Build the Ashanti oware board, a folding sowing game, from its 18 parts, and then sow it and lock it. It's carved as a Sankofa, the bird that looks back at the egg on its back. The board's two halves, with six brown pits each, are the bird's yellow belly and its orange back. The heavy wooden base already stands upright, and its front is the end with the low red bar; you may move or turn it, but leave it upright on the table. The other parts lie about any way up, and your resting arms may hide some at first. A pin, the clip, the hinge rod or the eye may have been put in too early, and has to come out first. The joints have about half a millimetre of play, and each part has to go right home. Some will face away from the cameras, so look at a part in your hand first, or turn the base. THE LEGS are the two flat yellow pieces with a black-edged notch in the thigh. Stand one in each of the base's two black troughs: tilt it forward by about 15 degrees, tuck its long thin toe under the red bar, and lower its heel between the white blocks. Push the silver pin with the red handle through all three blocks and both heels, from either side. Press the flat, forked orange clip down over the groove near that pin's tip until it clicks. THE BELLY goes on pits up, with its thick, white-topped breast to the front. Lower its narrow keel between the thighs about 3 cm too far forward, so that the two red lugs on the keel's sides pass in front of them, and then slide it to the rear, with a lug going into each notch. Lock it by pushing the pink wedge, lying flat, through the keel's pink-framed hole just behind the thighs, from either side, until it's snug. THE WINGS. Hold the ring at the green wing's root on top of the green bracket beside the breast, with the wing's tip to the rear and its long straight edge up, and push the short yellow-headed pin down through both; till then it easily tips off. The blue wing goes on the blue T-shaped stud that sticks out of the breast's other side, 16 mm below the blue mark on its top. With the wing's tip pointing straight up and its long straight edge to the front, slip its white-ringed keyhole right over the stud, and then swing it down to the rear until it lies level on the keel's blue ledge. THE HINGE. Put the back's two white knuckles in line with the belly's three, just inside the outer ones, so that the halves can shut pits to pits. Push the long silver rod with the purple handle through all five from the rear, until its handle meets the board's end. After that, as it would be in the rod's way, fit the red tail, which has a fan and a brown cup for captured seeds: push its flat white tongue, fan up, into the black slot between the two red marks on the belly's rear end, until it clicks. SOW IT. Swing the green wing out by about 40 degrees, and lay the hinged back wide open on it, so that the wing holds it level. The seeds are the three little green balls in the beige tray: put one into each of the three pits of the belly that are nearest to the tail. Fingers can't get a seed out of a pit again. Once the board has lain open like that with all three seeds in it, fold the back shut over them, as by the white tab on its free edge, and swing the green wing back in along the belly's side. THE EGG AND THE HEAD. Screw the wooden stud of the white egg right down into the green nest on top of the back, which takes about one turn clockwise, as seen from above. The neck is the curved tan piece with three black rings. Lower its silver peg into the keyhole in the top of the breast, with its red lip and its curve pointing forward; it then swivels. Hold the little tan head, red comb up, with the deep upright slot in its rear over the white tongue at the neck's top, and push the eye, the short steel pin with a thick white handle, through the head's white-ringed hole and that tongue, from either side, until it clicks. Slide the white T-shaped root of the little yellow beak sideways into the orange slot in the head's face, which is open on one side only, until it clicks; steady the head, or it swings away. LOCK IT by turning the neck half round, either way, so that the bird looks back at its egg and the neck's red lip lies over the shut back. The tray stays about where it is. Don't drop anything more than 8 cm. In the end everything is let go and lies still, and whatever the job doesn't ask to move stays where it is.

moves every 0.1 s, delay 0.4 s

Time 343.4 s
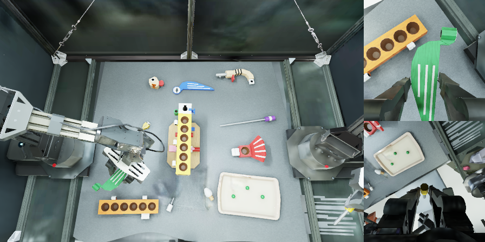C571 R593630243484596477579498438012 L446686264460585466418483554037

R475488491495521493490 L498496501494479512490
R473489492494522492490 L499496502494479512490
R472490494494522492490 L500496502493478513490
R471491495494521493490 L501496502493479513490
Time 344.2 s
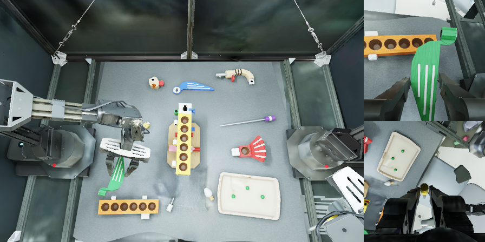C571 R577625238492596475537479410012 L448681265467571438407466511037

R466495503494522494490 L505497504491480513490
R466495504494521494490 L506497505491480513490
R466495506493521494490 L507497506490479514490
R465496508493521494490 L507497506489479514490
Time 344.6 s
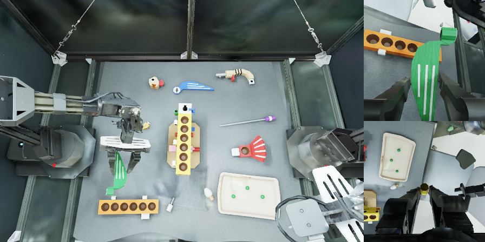C571 R566625238495596472510472404012 L451679267475562426411455492037

R465496511493521494490 L508496507489479513490
R465497512494521494490 L508496508489480513490
R465497514494521495490 L509497509488480513490
R465497516493521495490 L509497510488480513490
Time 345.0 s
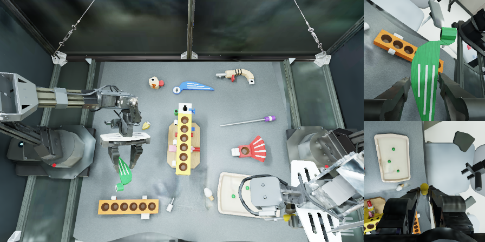C571 R553626240496594467482467407012 L454677269487553416422443476037

R465497518493521495490 L510497512487480513490
R465499520493521494490 L510497513487480513490
R466499522493521495490 L510498514486480512490
R467499524493521495490 L510498515486480512490
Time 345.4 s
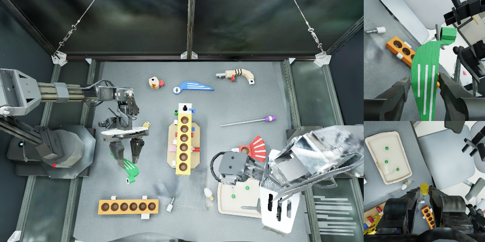C571 R541628245497593462456465417012 L458675273502543410436431466037

R479496516495513498490 L506499509490487509490
R480495518495513498490 L506500510490487508490
R477496520494516497490 L507500512487485509490
R482495516495513499490 L505500511489487508490
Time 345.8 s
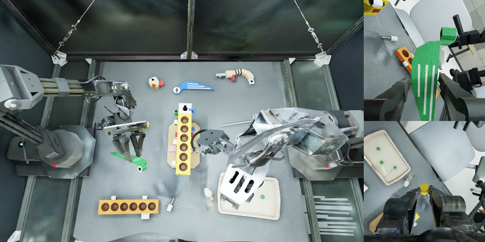C571 R528632253495590457431465436012 L463673279520532408454420462037

R481497522496514499490 L505500513489487508490
R478497523495515498490 L507501515487486509490
R482496519495512498490 L505501513489488508490
R481497524495514498490 L505502514488487507490
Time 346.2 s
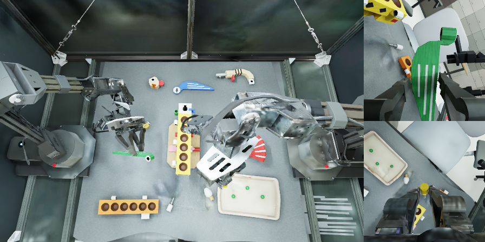C571 R521634259493588453421467449012 L466672283530526408464414463037

R480497527494516498490 L506501516487485508490
R484496522495513499490 L505502514488487507490
R484497525495513499490 L505503516488487507490
R482497528494515498490 L506504518486486508490
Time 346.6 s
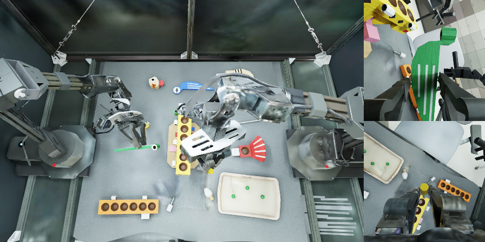C571 R515636267491586450412469464012 L468672288541520411474409467037

R485496524495513499490 L504504516488488507490
R486497528495513499490 L504505517487487506490
R485498530494515498490 L504506519486486506490
R487497526495513498490 L503506517487487506490
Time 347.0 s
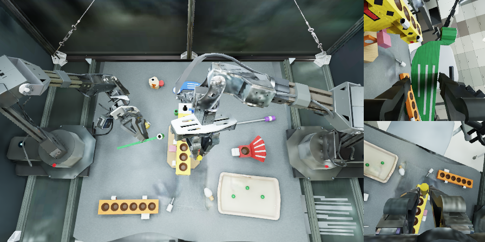C571 R508640275487583446405473481012 L471672294553514416485404475037

R487497530495514499490 L503507517487487506490
R487498531494514499490 L504509518487487506490
R489498529495513499490 L502509516488489506490
R490498532495514499490 L502511515489489505490
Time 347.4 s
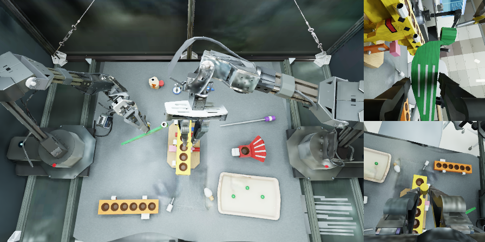C571 R503644285483581444402479499012 L473673300564508423493402483037

R490498533494514499490 L502513514489490505490
R491497530495513499490 L502512512490491505490
R492498531495513499490 L502516510490491505490
R492500534494514499490 L503519509491491505490
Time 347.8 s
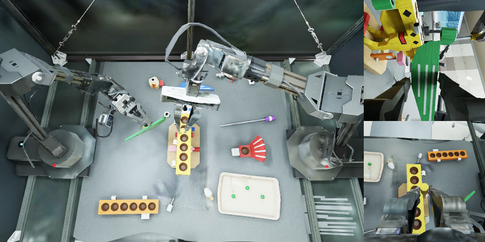C571 R499648296478578442403485516012 L475675306572504431498400492037

R494497526495511500490 L502517507492493504490
R496497525496510501490 L503514503494496502490
R496496522497509501490 L503513501496497502490
R497496519497509501490 L503512499497498502490
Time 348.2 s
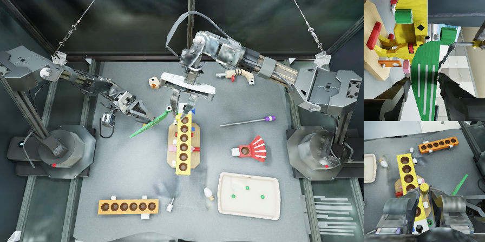C571 R496653308472575440406493534012 L477679311579502438503400501037

R498496517497508501490 L505509499497498501490
R499494513498506501490 L505506498
R500496510498505501490 L505505498
R500495508498504501490 L503504498
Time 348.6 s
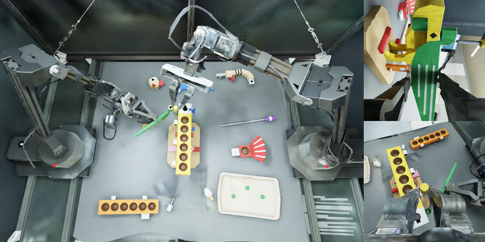C571 R495657315468573440410496543012 L478683312580502441505400503037

R501493506498503501490 L503504499
R501493504 L501504499
R501494503499502501490 L500503498
R501495503 L499503499
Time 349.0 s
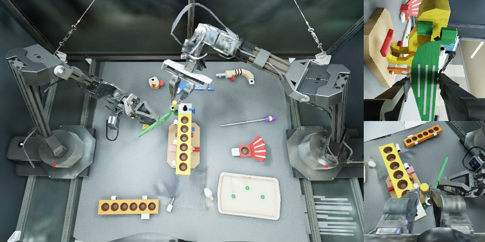C571 R494659320465572440413498549012 L480684312581501441505400504037

R501494503500502502490 L499503499
R502492503 L499503499
R502490502 L499502498
R502489501
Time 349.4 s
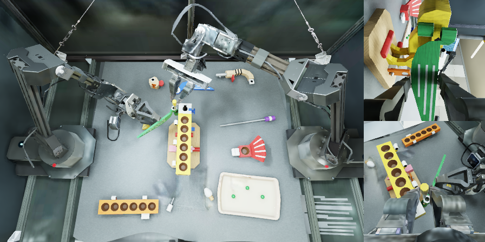C571 R494661321465571439413500550012 L480684312581501441505400504037

R502488501 L499500498
R501488500 L499499498
R502488500
R502488500
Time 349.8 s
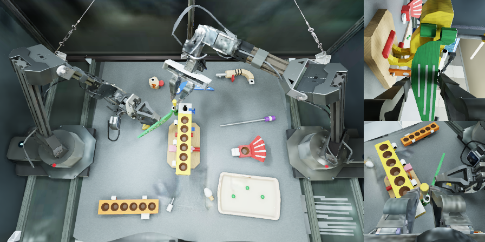C571 R494662321464571439414501551012 L480685312581501442505400505037

R502490501
R501491500
R500494499
R500497499
R500498499
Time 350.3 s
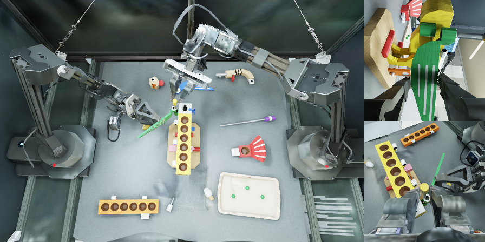C571 R495661322463571440414500552012 L480684312581501442505400506037

R499498500
hold
hold
hold
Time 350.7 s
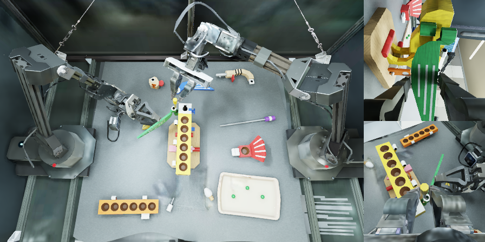C571 R495660322463571440414499552012 L480684311581501442505400506037

hold
hold
hold
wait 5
R500503501 L503501500
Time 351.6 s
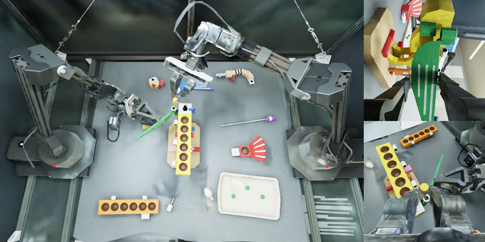C571 R495659322462571440414498552012 L480685311581501441505400506037

R501505501 L506502500
R501505500 L506502500
R501506499 L505505501
R501508499500500499490 L504507503
R501507499 L504506503
R502506499 L503504503
R502506499 L503503503
R502505499 L503503503
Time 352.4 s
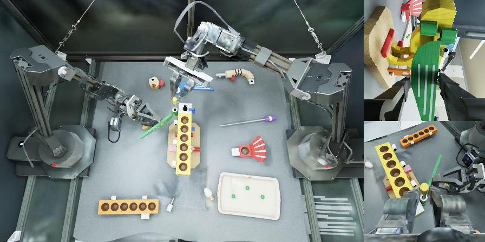C571 R494659322462571440415498552012 L481685310581501441505400506037

R502504499 L503503503
R502504499 L503502503
R501504499 L502502503
hold
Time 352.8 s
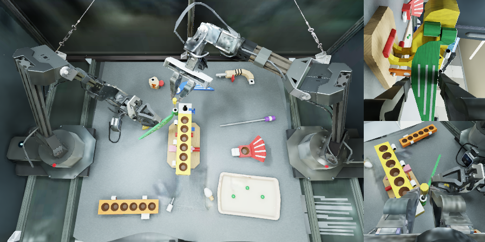C571 R494660322462571440415498552012 L481686310581501441506400506037

hold
hold
hold
hold
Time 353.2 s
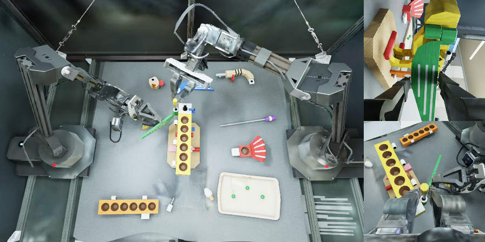C571 R495661322462571440415499552012 L482686311581501441505400506037

hold
R500503500
R500507500
R501507500
R500507499
R500505499
R499504500
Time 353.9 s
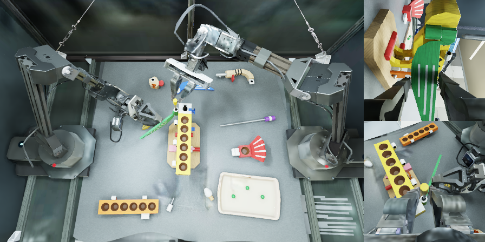C571 R495662322462571440415498552012 L482686311581501442505400506037

R500504500
R500505500
R501507500
R500509500
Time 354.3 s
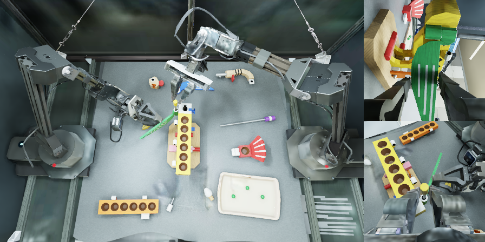C571 R495664322462571440415498552012 L482686311581501442505400506037

R500510500
R500512501500500499490
R500513501
R500515501
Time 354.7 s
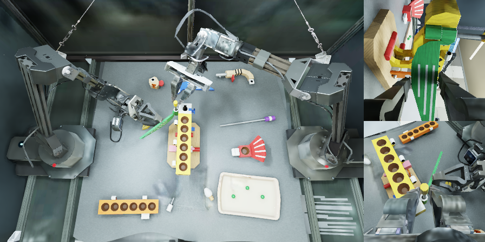C571 R495665322462571440414498552012 L482686311581501442505400506037

R500517501
R500517501
R500513501
R500513500
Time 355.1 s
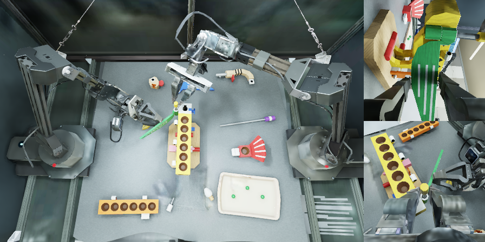C571 R495668322462571441414498552012 L482686311581501442505400506037

R500515500
R500515500
R500517500
R501519500500500497490
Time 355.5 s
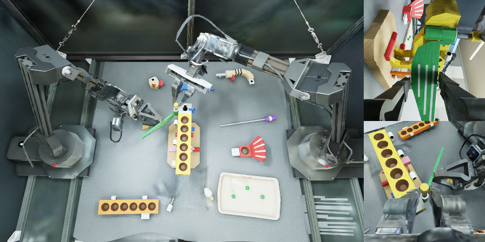C571 R495670322462571441415497552012 L482686311581501442505400506037

R500519500500500497490
R500518500500499497490
R501517499500499497490
R501514500
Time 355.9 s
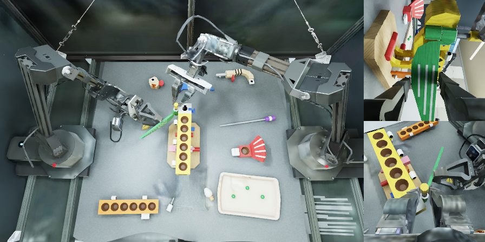C571 R495670322461570441415497552012 L482686311581501442505400506037

R501510500
R501509500
R500507500
R500504500
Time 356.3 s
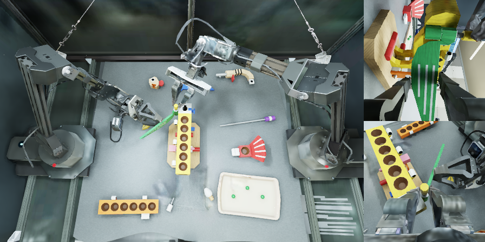C571 R495673322462571440415498552012 L482686311581501442505400506037

R501504500
R501503500
hold
hold
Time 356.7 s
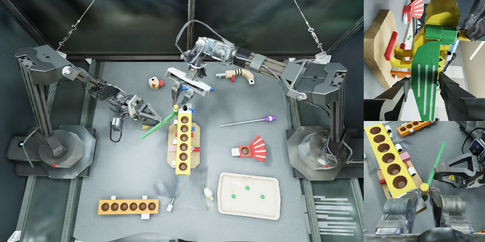C571 R495674322463571440415499552012 L482686311581501442505400506037

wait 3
R500500500501500500514 L500500500500500500514
R500500500501500500512 L500499500500500500511
R500499500500500500509 L500499500500500500510
R498496498
R498497499
